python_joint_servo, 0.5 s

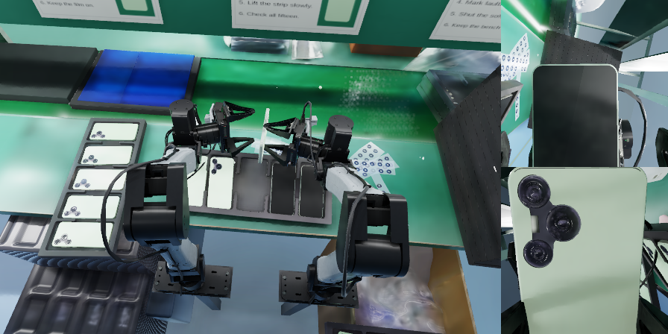R joints 0 86 40 31 -72 88, 336 -9 213, 29 95 -8, -22 -1 -98, 70. L joints 6 92 45 33 75 -89, 368 45 211, 35 -94 -6, 23 2 97, 97. Camera -126 16 832, 51 2 -86, 7 -100 1
right.servo_j([0.008, 1.493, 0.703, 0.533, -1.259, 1.531])
right.gripper.move(0.070)
left.servo_j([0.110, 1.602, 0.785, 0.568, 1.317, -1.551])
left.gripper.move(0.097)

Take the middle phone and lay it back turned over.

right.servo_j([-0.007, 1.511, 0.719, 0.568, -1.318, 1.574])
right.gripper.move(0.060)
left.servo_j([0.096, 1.603, 0.796, 0.570, 1.312, -1.559])
left.gripper.move(0.098)
